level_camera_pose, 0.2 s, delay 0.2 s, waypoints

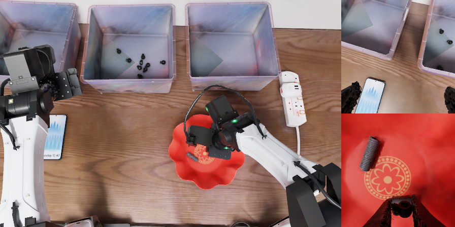R 139 860 213, -16 99 6, 15 -4 99, 20. L -295 665 338, -13 77 62, 98 0 21, 89. Camera 914, 1 94 35, 100 -1 0
R535715303484599506515496599020 L426666335487577562598500521089

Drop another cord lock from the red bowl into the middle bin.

R535712303483598509516494598000 L426666334487578562598500521089
